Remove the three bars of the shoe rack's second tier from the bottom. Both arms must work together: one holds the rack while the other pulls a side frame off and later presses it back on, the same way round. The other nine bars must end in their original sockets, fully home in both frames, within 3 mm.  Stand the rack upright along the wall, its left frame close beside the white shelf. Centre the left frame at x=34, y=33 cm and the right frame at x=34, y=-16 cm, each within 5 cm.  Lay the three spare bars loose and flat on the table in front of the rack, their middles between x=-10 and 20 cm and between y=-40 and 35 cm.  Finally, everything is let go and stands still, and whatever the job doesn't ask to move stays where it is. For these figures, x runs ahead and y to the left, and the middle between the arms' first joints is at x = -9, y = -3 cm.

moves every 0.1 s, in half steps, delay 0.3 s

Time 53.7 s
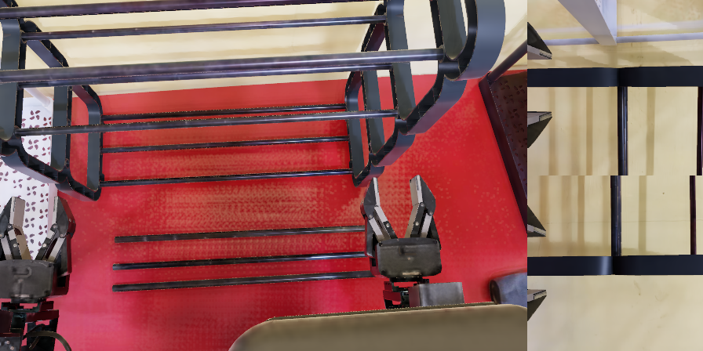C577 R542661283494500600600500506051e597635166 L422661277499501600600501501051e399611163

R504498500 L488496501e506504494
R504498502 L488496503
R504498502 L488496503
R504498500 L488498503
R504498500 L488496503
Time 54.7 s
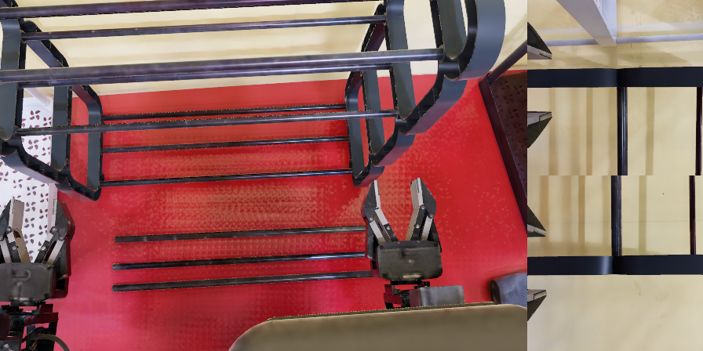C577 R542661283494500600600500506051e598635166 L422661276499501600600501501051e400611162

L488496501
L488498501
L488498501
L488498503
L488496503
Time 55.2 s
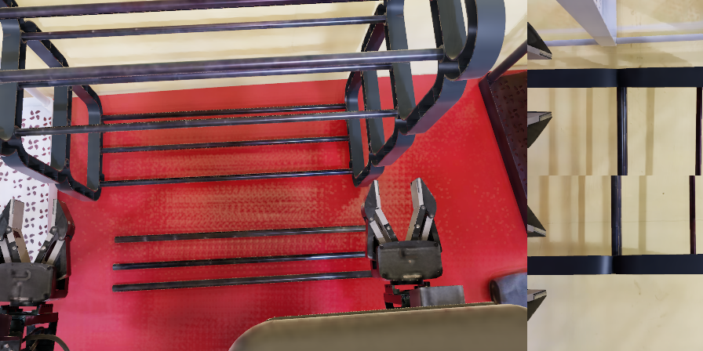C577 R542661283494500600600500506051e598635166 L422660276499501600600501501051e400611162

L488496501
L488498501
L488498501
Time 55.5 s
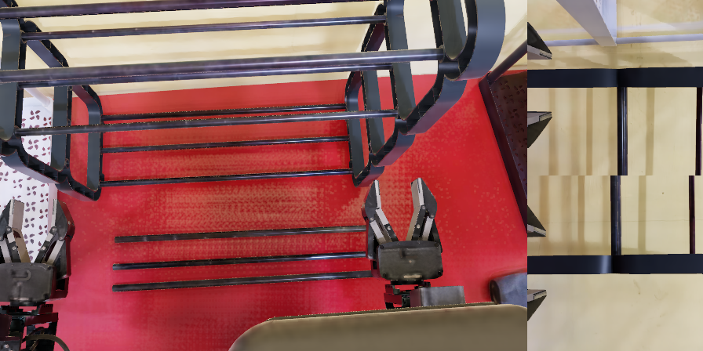C577 R542661283494500600600500506051e598635166 L422660276499501600600501501051e400611162

L488498503
L488498503
L488496503
L488498501
done
